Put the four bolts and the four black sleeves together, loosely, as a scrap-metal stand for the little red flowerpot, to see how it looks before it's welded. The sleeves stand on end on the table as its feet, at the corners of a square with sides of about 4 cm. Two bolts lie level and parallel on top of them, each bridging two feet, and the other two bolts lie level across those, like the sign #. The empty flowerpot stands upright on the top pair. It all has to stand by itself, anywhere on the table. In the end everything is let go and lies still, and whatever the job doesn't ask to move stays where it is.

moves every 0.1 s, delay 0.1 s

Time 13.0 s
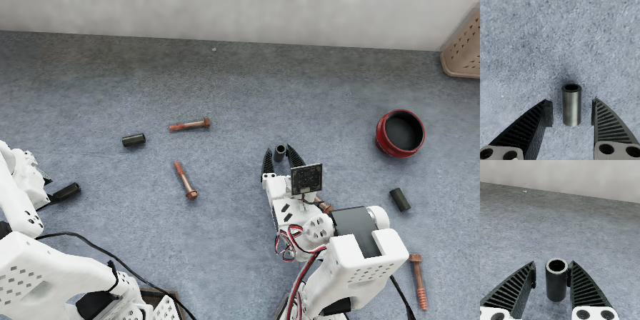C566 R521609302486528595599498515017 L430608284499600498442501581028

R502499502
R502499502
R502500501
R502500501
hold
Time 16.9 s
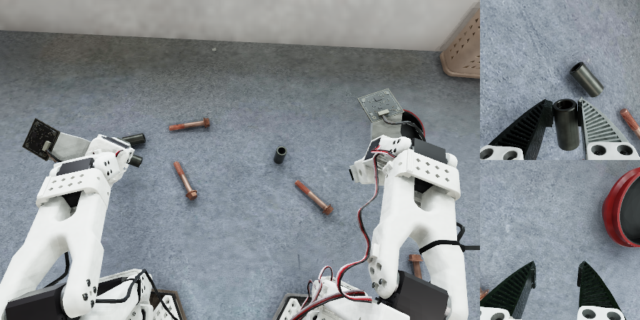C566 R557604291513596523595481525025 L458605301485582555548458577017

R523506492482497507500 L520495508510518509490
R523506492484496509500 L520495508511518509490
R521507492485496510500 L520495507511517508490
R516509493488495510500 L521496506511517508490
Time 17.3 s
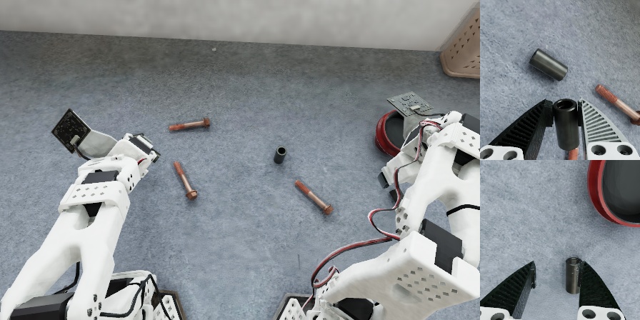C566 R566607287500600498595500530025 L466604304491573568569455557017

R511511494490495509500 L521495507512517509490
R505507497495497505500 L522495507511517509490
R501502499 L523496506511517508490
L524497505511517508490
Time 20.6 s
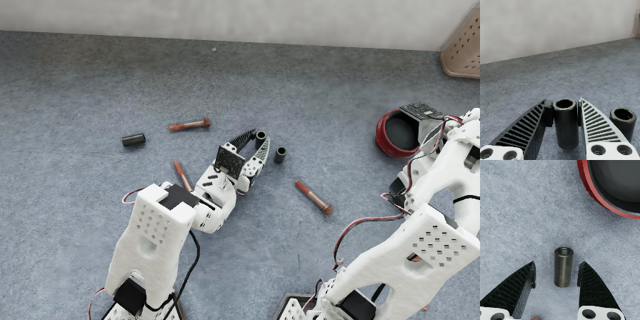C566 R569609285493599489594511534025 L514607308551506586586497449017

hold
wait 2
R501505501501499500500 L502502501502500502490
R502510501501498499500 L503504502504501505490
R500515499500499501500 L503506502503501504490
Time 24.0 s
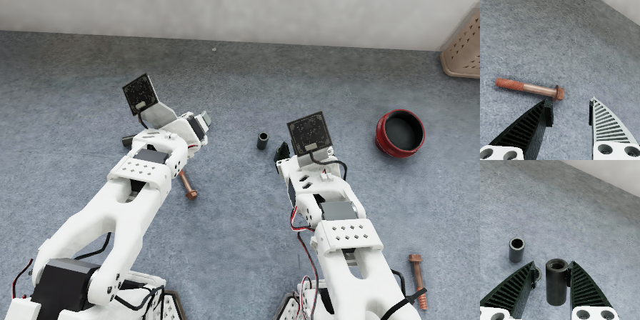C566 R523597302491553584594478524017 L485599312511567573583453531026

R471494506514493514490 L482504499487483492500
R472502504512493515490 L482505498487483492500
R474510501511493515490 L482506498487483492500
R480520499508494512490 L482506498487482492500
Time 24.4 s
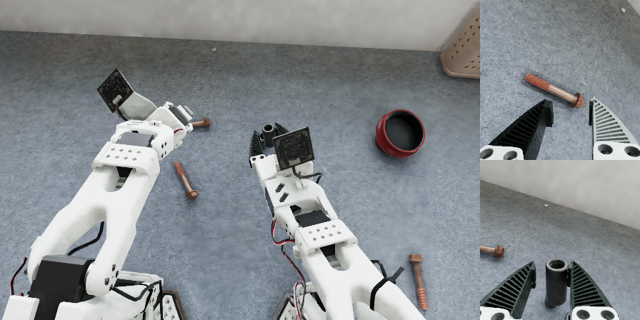C566 R512596304474529592595491530017 L478600312503577563568452555026

R485527499506495510490 L482505498488482493500
R491527498503497508490 L482506498488482493500
R494522499503498506490 L482506497488482493500
R496509501503499504490 L483506497488482493500
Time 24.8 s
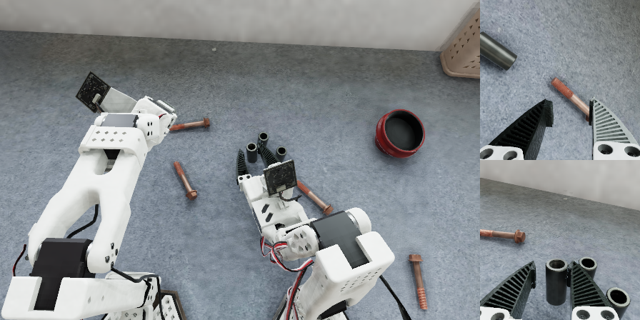C566 R508607303468522592594497533017 L472601312498586551549457576026

R497502501 L483506497488481493500
R497498501 L483506497488481494500
R498497501 L482505496488481494500
R498497501 L482505496489481494500
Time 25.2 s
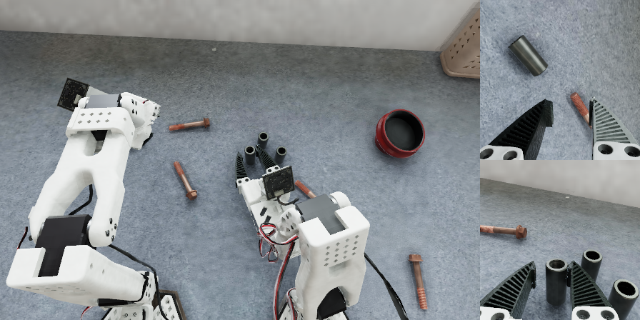C566 R508610302468524592594497534017 L465603312494593536525467591026

R498498501 L483505496489481494500
R498497502 L483506496489480494500
R499498501 L484506496490481495500
R499498501 L490504496493488497500
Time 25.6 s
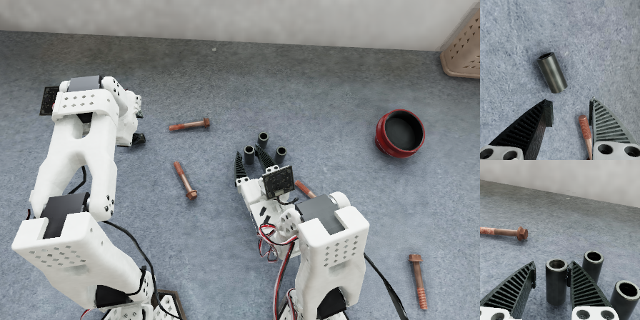C566 R508609303467523592594499534017 L459604311494597522500478598026

L492504496493489497500
L491506495492487497500
L490505495493488497500
L492505496494490498500
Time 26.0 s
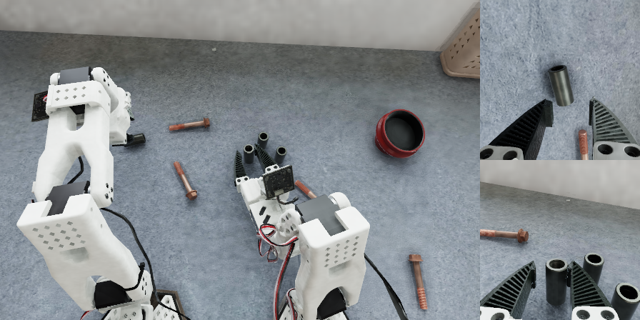C566 R507609303467522592594499534017 L456605311495599514487486598026

L493506496493490497500
L494506495493491498500
L494505496495492498500
L496506495495492498500
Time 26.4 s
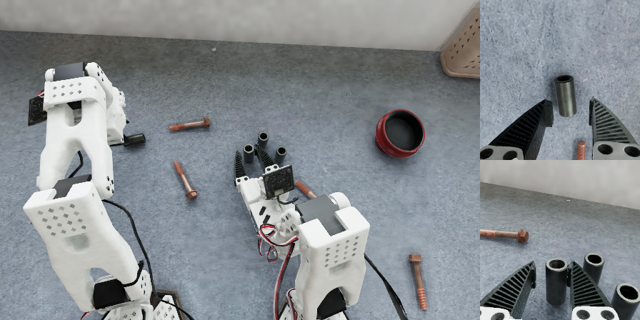C566 R507609303467522592594499534017 L454607310496600507479492597026

L497504496496494499500
L498502496497497499500
L498502497498497499500
L498502497498497499500
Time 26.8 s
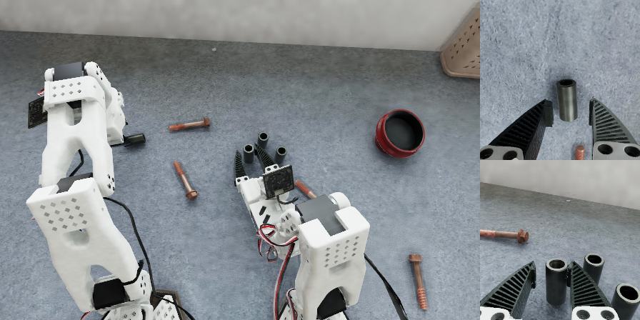C566 R507609303467522592594499534017 L454608310496600505476494597026

L498502497498497499500
L498502496498497499500
L499501498
L500500499
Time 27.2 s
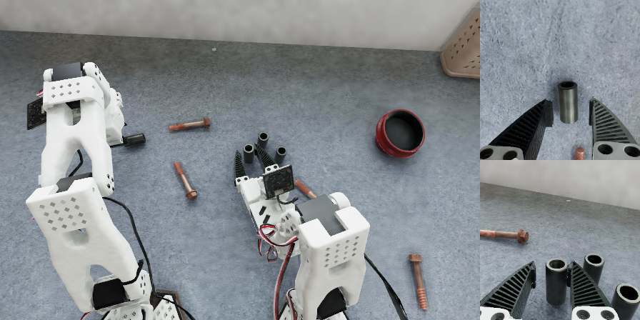C566 R507609303467522592594499534017 L453608310497600504474495596026

hold
hold
hold
R499503500501500501490 L500508501
R498505501502500503490 L499516501
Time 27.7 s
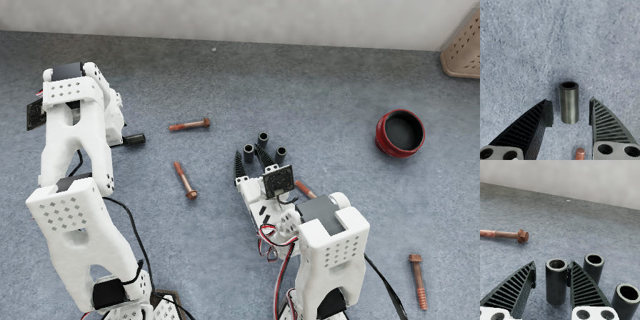C566 R507608303467519592594499534017 L453609309497600503473496596026

R499506500 L499517501500499500500
R500506499 L500517500
R500504499 L500510501
R500504499 L500503502
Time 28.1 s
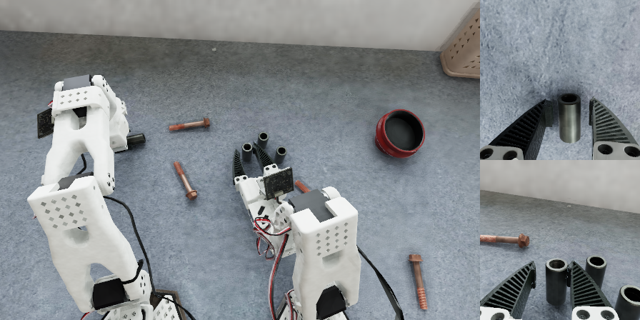C566 R507610304466518592594501534017 L453615310497600503472496596026

R500503500500500500514 L500500503500500500475
R500502500500500500509 L500500503501500500475
R499502498500499500508 L500501501500500500484
R497503497 L500501500500500500484
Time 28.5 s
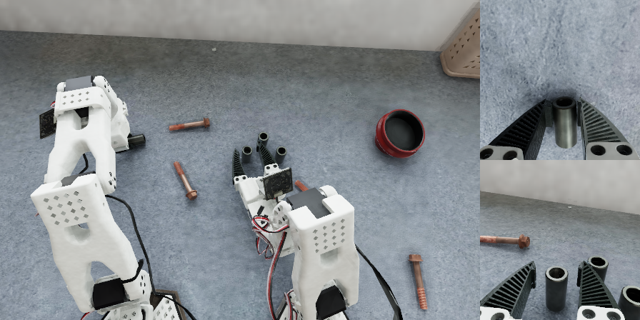C566 R506609304466516593594501535025 L453615311497600504472496596017

R498500497 L500495501500500500484
R500496497497500499500 L500488501
R504488497494501495500 L504485503504505501490
R508482497492502491500 L509487504507511502490
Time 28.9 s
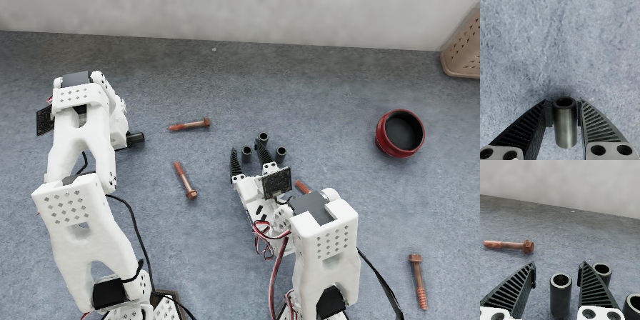C566 R506606304465519592593501536025 L453612310497600503472496596017

R513486495490502487500 L514487503510516503490
R517494493488502483500 L519489503510520504490
R520501492486503482493 L520491501510520504490
R519504492486502483493 L519492500510520504490
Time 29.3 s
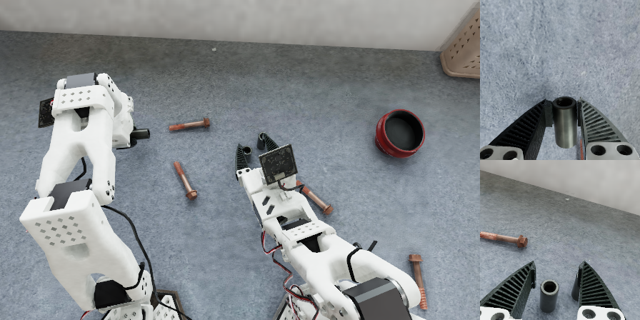C566 R510601301472540587593489535024 L459608311494598518493482598017

R518506492485501484494 L519492499510520505490
R518505493486501485500 L520493499510520505490
R518504493486500485500 L520493498510520505490
R517504492485499486500 L519493498510519505490
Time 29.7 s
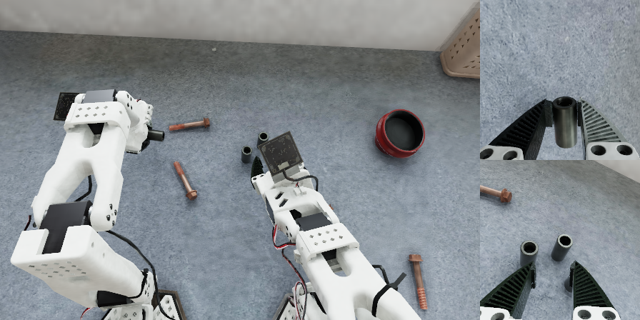C566 R518604296485566573589476540019 L467605310495594533523469592017

R516504492484498487500 L519493498510519505490
R516503493484498488500 L519493498511519505490
R516504492483497489500 L519492498512519506490
R515505491482496490500 L519492497511519506490
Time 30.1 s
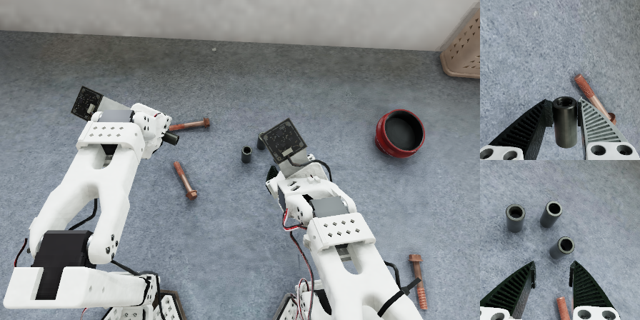C566 R523604294493579560584472547019 L473603309499589545544460580017

R515507490481496491500 L519492497511519506490
R514507490480495492500 L519492497512519506490
R514507490480495493500 L519492497512519506490
R513506490480495495500 L519492497512518506490
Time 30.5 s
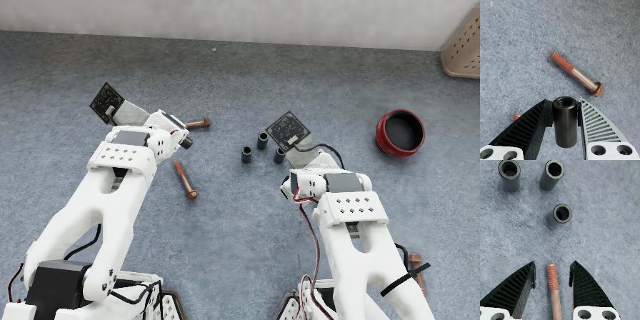C566 R529605290500593538577476559019 L480601307505582557565454560017

R512507489480495496500 L518492497513518506490
R511509489480494498500 L518493496513518506490
R509511491482494499500 L519492496513517506490
R507512493485495500500 L519492496513517506490
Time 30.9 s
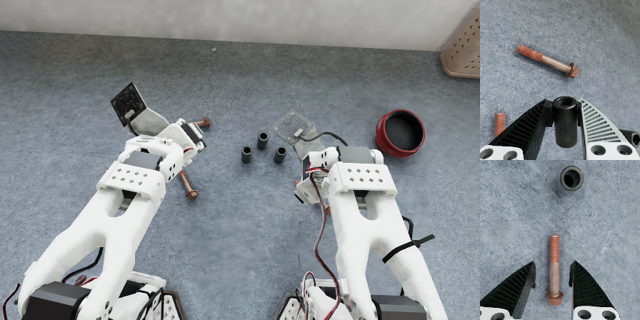C566 R533607287502599513572489569019 L487599306513573567580452536017

R504509495490497500500 L518492495514517506490
R502505497495499500500 L518492495514517506490
R502503498 L519492495515517506490
R502503497 L519492495515516506490
